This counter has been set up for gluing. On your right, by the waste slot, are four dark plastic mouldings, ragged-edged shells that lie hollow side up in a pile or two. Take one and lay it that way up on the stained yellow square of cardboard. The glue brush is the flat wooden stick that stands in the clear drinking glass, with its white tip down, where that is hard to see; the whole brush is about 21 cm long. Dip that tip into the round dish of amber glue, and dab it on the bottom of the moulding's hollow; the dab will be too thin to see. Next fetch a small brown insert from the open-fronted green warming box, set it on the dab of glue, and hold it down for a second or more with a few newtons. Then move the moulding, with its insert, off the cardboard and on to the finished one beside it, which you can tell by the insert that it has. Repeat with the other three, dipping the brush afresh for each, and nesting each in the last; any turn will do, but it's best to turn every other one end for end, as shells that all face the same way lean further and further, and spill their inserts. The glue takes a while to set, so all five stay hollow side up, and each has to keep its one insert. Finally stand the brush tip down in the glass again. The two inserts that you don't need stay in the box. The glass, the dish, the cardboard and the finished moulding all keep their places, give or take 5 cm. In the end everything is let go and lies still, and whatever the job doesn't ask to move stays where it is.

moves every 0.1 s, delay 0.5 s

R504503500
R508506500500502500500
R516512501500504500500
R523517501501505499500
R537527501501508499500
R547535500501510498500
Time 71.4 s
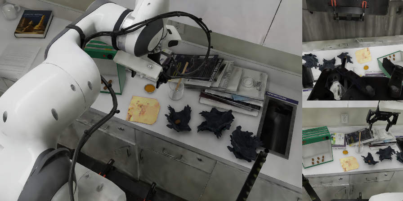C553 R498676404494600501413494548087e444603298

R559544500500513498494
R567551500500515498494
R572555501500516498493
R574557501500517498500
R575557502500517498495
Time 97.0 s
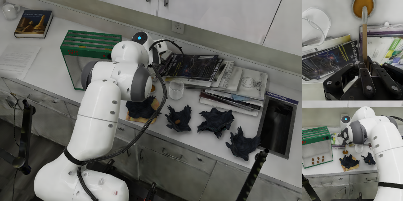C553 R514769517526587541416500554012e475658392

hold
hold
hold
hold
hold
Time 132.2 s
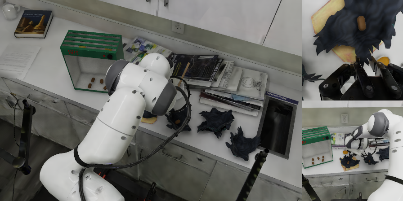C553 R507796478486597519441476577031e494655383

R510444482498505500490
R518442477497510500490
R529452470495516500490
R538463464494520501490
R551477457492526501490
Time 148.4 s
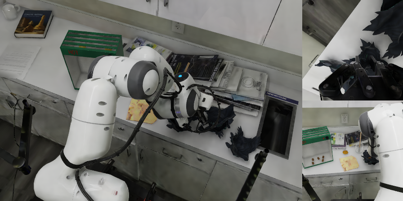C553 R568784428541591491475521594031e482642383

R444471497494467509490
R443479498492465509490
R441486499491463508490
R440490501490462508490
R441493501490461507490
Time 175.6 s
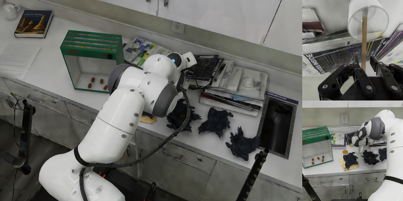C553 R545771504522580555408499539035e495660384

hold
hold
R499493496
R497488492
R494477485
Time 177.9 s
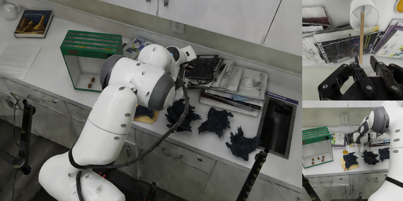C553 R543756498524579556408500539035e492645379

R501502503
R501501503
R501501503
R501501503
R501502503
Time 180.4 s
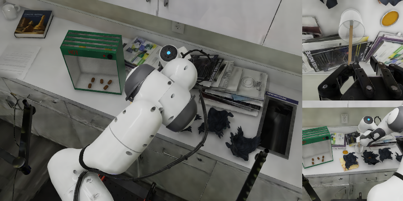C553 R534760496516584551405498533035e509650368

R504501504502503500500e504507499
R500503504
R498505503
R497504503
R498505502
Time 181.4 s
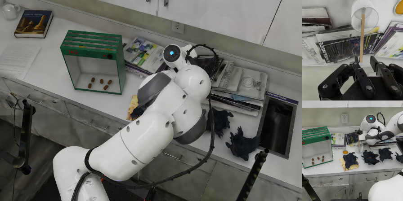C553 R543755497523580555408501538035e516653362

hold
R492501497
R484503493501501500500
R469507486501502499500
R456510477501502499500
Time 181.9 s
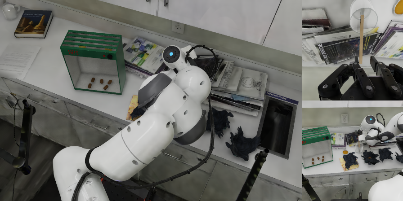C553 R543756497523580555408500539035e516654363

R440511468502503499500
R429509462502503499500
R422508458502504499500
R420509457501506498500
R417509460501507497500
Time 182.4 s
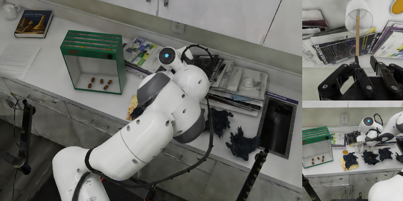C553 R538758498525579556409500540035e515654364

R415510463501506496500
R415512467501506496500
R416512470502506496500
R417513473502506496500
R417514475503505496500
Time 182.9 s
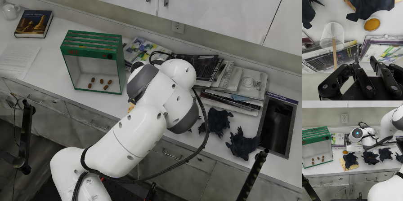C553 R510765491527576559410497544035e509648367

R417516481503505496500
R416519487502505497500
R420522495501505497500
R424524501500506498500
R439525508500506499500
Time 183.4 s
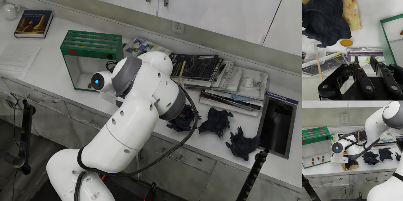C553 R476771485534573559414499551035e499645374

R451526512499505499500
R474529517498504500500
R493531520496503500500
R507530518496502500500
R513527515495501500500
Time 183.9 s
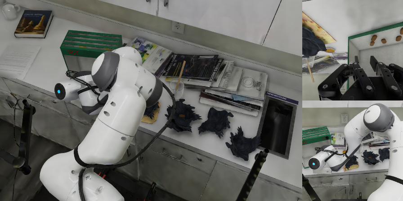C553 R444775485541566562417499556035e484651386

R509520508495499499500
R503514503495497499500
R498510499496496500500
R496508497496496500500
R496507496496496500500
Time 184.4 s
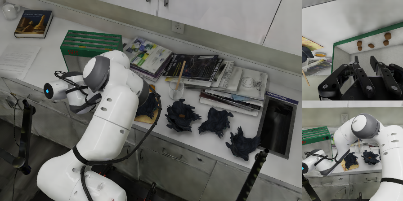C553 R435782493545565562420497560035e476662393

R496507496496496500500
R498507496496496499500
R499505497497498499500
R500503498
hold
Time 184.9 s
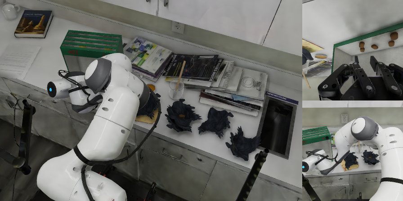C553 R437785495546565561421498562035e476666394

hold
hold
hold
hold
hold
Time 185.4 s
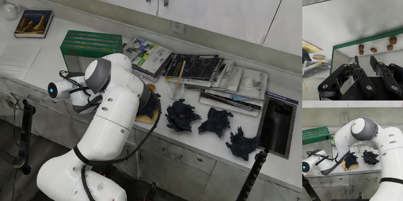C553 R436787494544567560419500559035e476666394

R504504504
R506509508
R508515512
R508520515
R506520515
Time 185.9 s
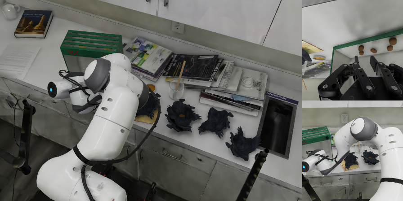C553 R436787494544567560420500559035e476666394

R504519514
R503517512
R502515511
R502514510
R502513510
R501510508
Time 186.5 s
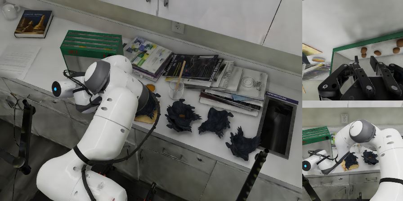C553 R440791497545567559420501560035e475669395

R500507506
R499504504
R498503503
R499502502
hold
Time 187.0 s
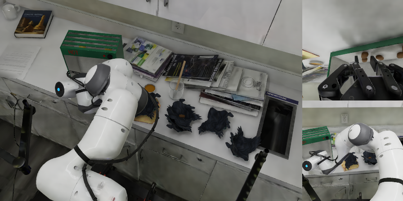C553 R442796500545568558420501560035e474674396

R499500500500500501465
R500500500500500501465
R500499500500500501468
R500499499500500500477
R500499499500500500483
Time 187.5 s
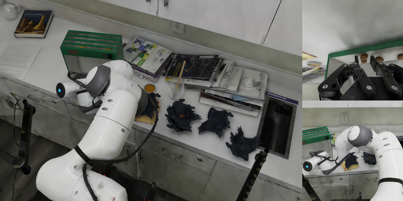C553 R442797501545567559419501559035e474676396

R500499499500500500483
R500499499500500500483
hold
hold
hold
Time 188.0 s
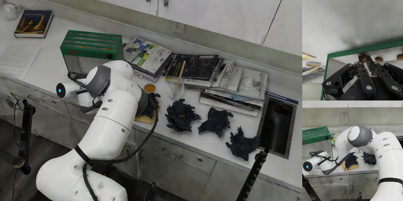C553 R441797501544567560419500559017e474676396

hold
R499492495
R497485492
R493477485
R490469479
R487463469
R485459460
R494462458
R504465458500503498490
R525472462499502499490
R541478466498502500490
R561482467496502501490
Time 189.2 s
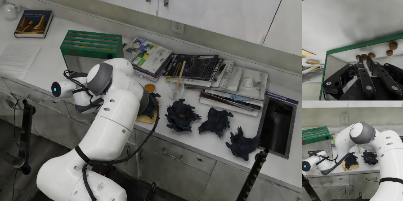C553 R435791498541568560418499557017e476672395

R571484466495501503490
R579484465494500504490
R583484464494498503490
R585484463494497502490
R585484463494496502490
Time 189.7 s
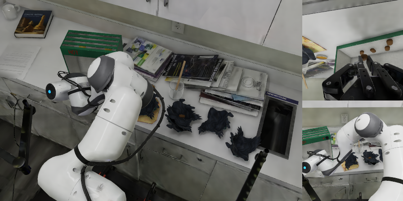C553 R437783487541569560418500557017e481660391

R580484465494497502490
R576483467495497501490
R564487473495497501490
R554492478496497500490
R538504487497498499490
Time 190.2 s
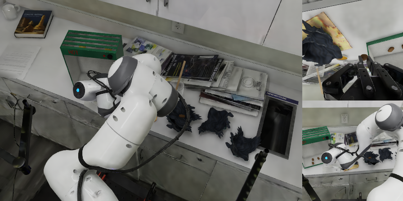C553 R466781476536576554418499557017e498650378

R526515494
R514518501
R507519506
R503514509
R502509509
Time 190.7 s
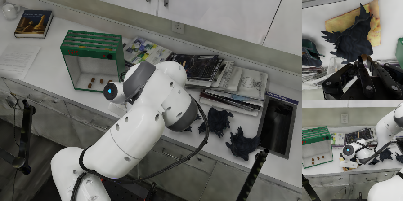C553 R492779466531581550417498555017e508644365

R503505509
R504502508
R504501507
R504500506
R503500505
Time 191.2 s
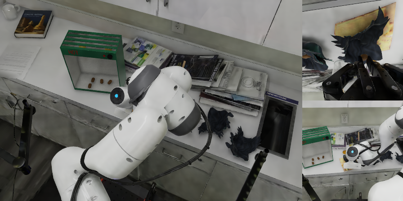C553 R496785463531582549416500554017e510646364

R502500504
hold
hold
hold
hold
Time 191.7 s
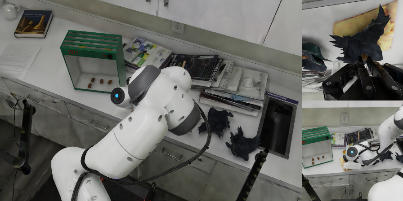C553 R497786465531581549416500554017e510647365

hold
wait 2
R502506503
R504512507
R506520512
R506526515500501500490
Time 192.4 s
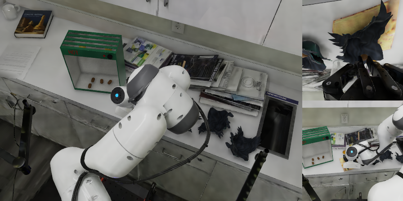C553 R497786466532581549416501554017e510648366

R503522513
R501521510
R501518508
R501517505
R501517502
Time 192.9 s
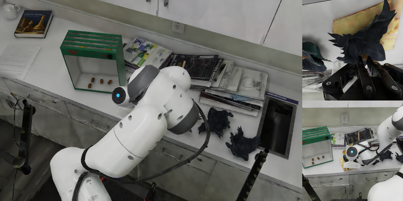C553 R499788467532581549417500555017e510650367

R500515500
R499514498
R500510500
R500509499
R499510497
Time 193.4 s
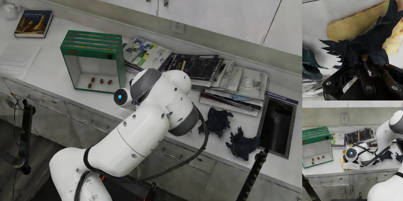C553 R499794469532582548417499556017e511656369

R499510497
R499512495
R498514493
R498514493
R498514494
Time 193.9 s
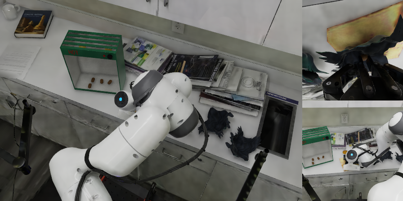C553 R499797468531582549416499555017e512658370

R498513494
R498513494
R498513494
R498513494
R498512494
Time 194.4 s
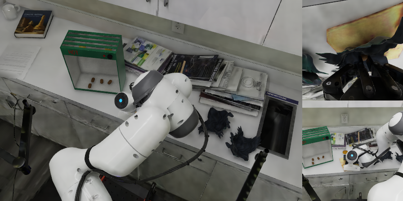C553 R499798468531581550416499554017e512658370

R498512494
R498512494
R498512494
R498512494
R498512494
R498512494
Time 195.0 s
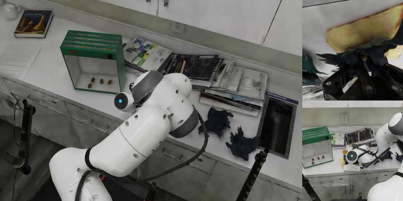C553 R499798468532581550416499554017e512659370

R498512494
R498512494
R498512494
R498512494
R498512494
R498512494
R498512494
R498512494
R498512494
R498512494
R498512493
R499508495
R499504497
R500501498
R500497499
R500497499499501499514
R500498499499501499510
R500498499499501499510
R500498499
R501498498
R501498498
R501498498
R501498498
R500498499
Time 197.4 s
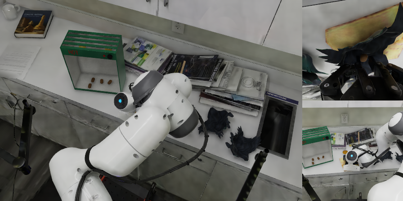C553 R499798468532581550416499555027e512659370

R500499499
hold
R499491498
R499482496
R497470494
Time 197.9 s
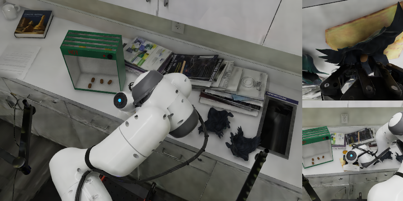C553 R499798468533581549417499556026e512659370

R498458492
R500458489499498499500
R501461487498497499500
R502469485494491498505
R501474484489486498505
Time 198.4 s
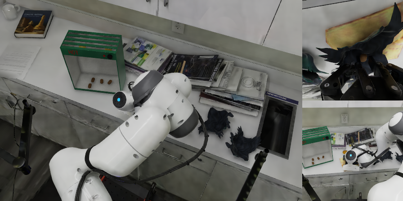C553 R498797468533581548417500556026e512657369

R502477481485480497509
R504477478482477496505
R505477477480474495509
R505476477480473495505
R504474478480472494511
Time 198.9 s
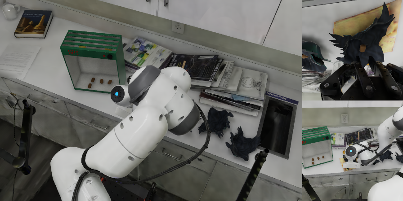C553 R497787465532583546415504552029e510648366

R503474478480472494506
R504477480480472494510
R505480481480472494505
R506485485482475494508
R505488489485478495500
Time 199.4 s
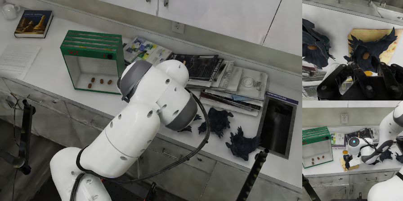C553 R498783455524593529404518523041e506639363

R508498493491485496500
R511507495496492498500
R511512500500496499500
R510515504
R508512509
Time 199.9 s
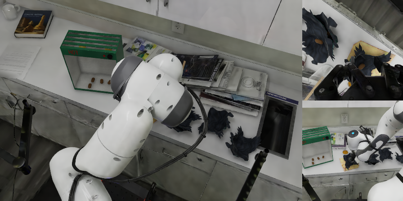C553 R499779447522597510404523484054e502633362

R506507513503499499500
R505502516504499499500
R506499518504499499500
R506498517504499499500
R506498517504499499500
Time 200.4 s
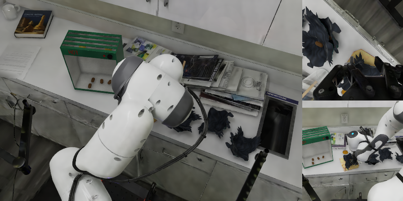C553 R501782441523597503406523473055e502634362

R504499515504499499500
R502501510503500500500
R499501506
R499501502
hold
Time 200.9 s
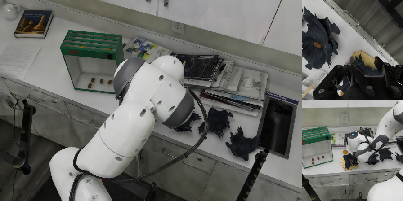C553 R501783442523597503407523473055e503635362

hold
hold
hold
hold
R501506499
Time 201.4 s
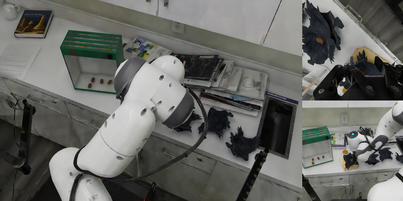C553 R502783445523597506407524472055e503636363

R503514500
R504521500
R505525502
R505525504
R504524505
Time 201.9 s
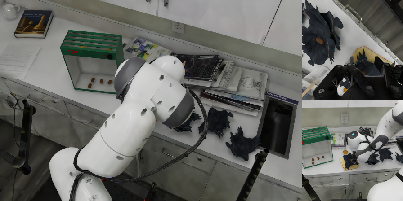C553 R502783445523597506407524473055e504636363

R504521506
R503518506
R502512505
R501507504
R501504504
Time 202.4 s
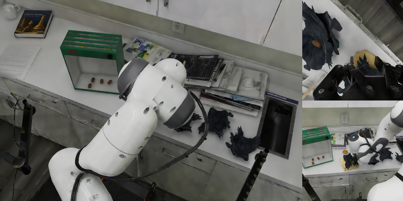C553 R504790444524597506407525473055e505640365

R501502503
R501501503
R500501502
R500501501500500501460
R500501500500500501460
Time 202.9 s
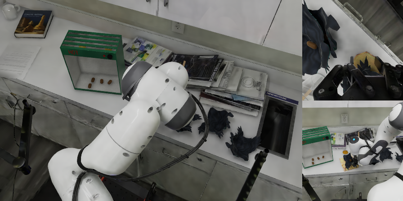C553 R505795445523597506407524473055e507645367

R500501499500500501460
R500500499500499500460
R500500499500499500466
R499500499500499500468
R499500499500499500469
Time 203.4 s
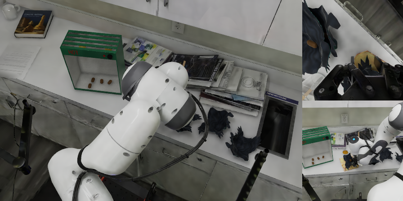C553 R505795446523597506407524473048e507645368

R499500499500499500469
hold
hold
hold
hold
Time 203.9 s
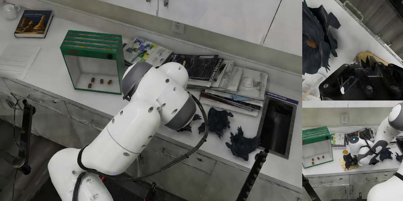C553 R505795446523597507407524473031e507645368

R498491495
R497482492
R499467491
R503453490
R517444490499495501490
R529440487499491501490
R548440483499485502490
R560441480499481503490
